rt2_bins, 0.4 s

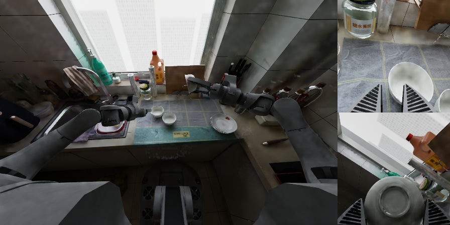R 532 -101 332, 51 86 -3, 47 -30 -83, 98. L 533 183 100, 68 -27 -68, -13 -96 25, 33. Base. Head 0 50. Camera 50 25 650, 64 0 -76, 1 -100 0

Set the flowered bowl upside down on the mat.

0 152 134 50 79 147 121 134 128 128 128 128 128 128 183 128 128 128 128 128
